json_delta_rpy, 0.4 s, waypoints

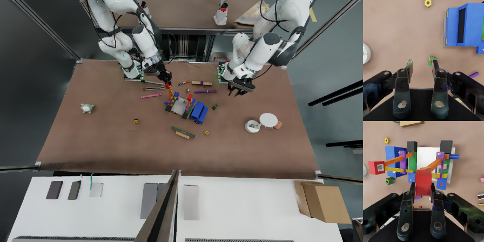R 338 -84 327, 26 37 -89, -33 -84 -44, 28. L 451 368 365, 19 -8 -98, -42 -91 0, 32. Camera 877 25 1053, -31 0 -95, -2 100 0

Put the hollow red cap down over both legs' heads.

{"right": {"position": {"x": 1.6, "y": 2.2, "z": -7.8}, "rotation": {"roll": 0.2, "pitch": 0.0, "yaw": 0.0}, "grip": 0.00}}
